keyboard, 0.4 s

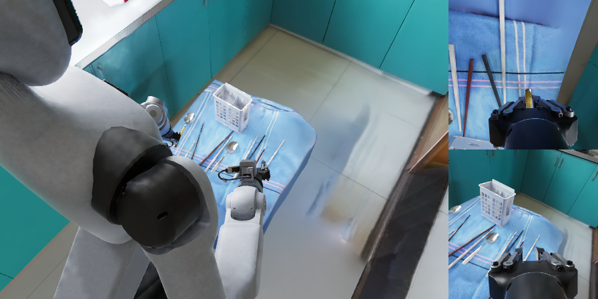R 116 942 568, 22 58 79, 97 -24 -10, 26. L -193 1103 754, 13 95 30, -94 3 33, 14. Camera 1136, 0 84 55, 100 0 0

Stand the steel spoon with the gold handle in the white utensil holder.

R> a25 f14 w8 k4 q13 l9 x1 L> d8 r55 w22 k9 q8 l8 x14
